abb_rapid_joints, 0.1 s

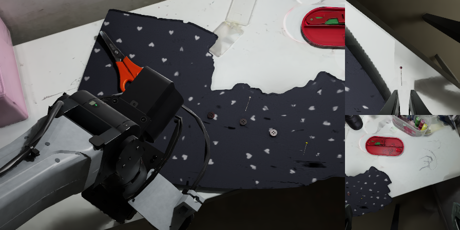R joints -12 77 99 -84 -6 -12, 279 -271 312, 47 1 -88, 3 -100 0, 98. L joints -34 77 39 -52 -1 89, 157 126 34, 0 1 -100, -84 54 1, 12. Camera -1 3 708, 38 10 -92, 3 -100 -9
T_ROB_R: MoveAbsJ [-12.0,77.5,98.6,-83.5,-6.5,-12.4], vmax, fine, tool0;
T_ROB_R: g_MoveTo 98.0;
T_ROB_L: MoveAbsJ [-34.0,77.1,38.8,-52.2,-0.7,88.5], vmax, fine, tool0;
T_ROB_L: g_MoveTo 12.4;

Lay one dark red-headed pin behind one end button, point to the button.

T_ROB_R: g_MoveTo 98.2;
T_ROB_L: MoveAbsJ [-34.1,78.1,37.6,-50.0,-0.5,88.2], vmax, fine, tool0;
T_ROB_L: g_MoveTo 13.8;
